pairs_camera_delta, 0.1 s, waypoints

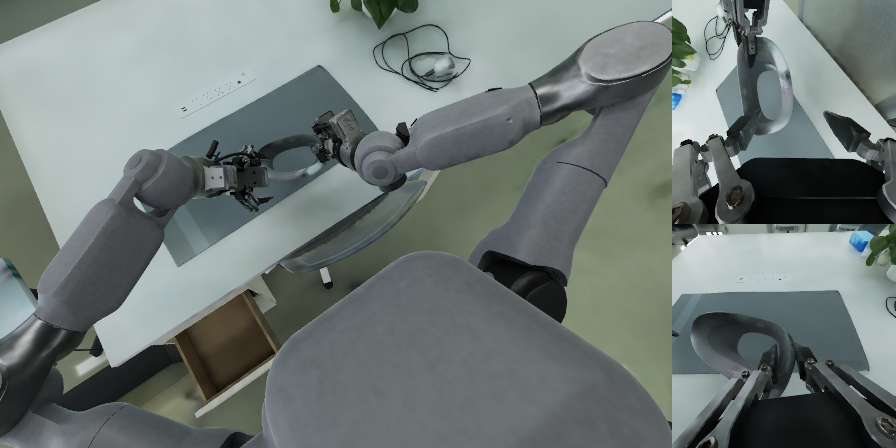R -53 -209 856, -46 -30 84, 74 -65 17, 26. L -158 -110 810, 45 -13 88, 5 99 13, 88. Camera 915, 0 -31 -95

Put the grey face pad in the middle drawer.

R: position x=+0 y=+0 z=+0 rotation rx=-0.2 ry=-0.2 rz=-0.2 grip=-26 | L: position x=+5 y=-2 z=+10 grip=-9
